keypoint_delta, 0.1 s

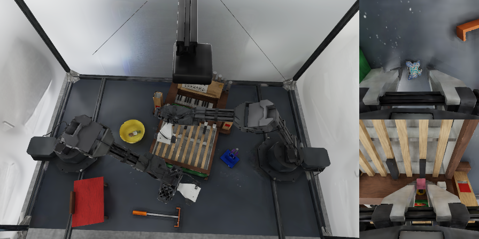R -3 895 442, 12 94 33, -97 3 25, 14. L -23 985 147, 1 100 0, -42 0 -91, 44. Camera 998, 2 90 43, 100 -2 0

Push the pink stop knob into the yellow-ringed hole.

R509504518481501505509499499 L499501500497500497501500505
